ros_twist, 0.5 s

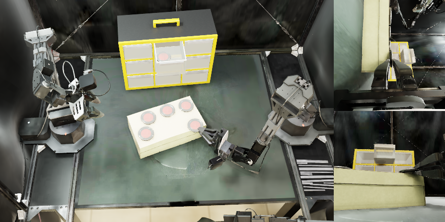R -60 -62 98, 58 82 0, -2 2 100, 11. L -56 305 265, 14 -68 -72, 97 23 -2, 61. Camera -747 101 1264, 56 -3 -83, -4 -100 0

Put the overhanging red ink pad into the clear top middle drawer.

right_twist: {linear: {x: 0.006, y: 0.004, z: 0.148}, angular: {x: -0.14, y: 0.04, z: 0.07}}
right_gripper: {position: 0.000}
left_twist: {linear: {x: 0.000, y: 0.000, z: 0.000}, angular: {x: 0.00, y: 0.00, z: 0.00}}
left_gripper: {position: 0.061}
